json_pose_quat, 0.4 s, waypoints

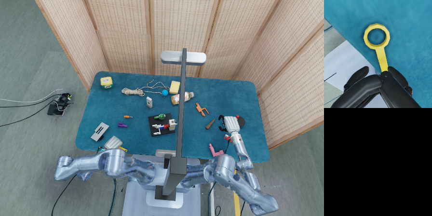R 355 -320 196, 21 70 -68, 92 9 37, 38, tips -33 97 115, -52 126 135, -52 87 95, -55 85 65, -70 83 53. L 183 341 39, -7 -24 -97, 82 -57 8, 33, tips 22 98 118, 45 121 139, 38 76 82, 48 74 63, 62 70 51. Camera -155 32 1297, 47 2 -88, 8 -100 2
{"right": {"position": [0.355, -0.320, 0.196], "rotation": [0.145, -0.566, -0.722, -0.370], "gripper": 0.038, "thumb": [-0.033, 0.097, 0.115], "index": [-0.052, 0.126, 0.135], "middle": [-0.052, 0.087, 0.095], "ring": [-0.055, 0.085, 0.065], "little": [-0.070, 0.083, 0.053]}, "left": {"position": [0.183, 0.341, 0.039], "rotation": [0.089, 0.881, 0.456, -0.087], "gripper": 0.033, "thumb": [0.022, 0.098, 0.118], "index": [0.045, 0.121, 0.139], "middle": [0.038, 0.076, 0.082], "ring": [0.048, 0.074, 0.063], "little": [0.062, 0.070, 0.051]}}

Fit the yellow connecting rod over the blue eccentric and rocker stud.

{"right": {"gripper": 0.044}, "left": {"position": [0.187, 0.327, 0.019], "rotation": [0.090, 0.879, 0.460, -0.086], "gripper": 0.031, "index": [0.045, 0.122, 0.139]}}
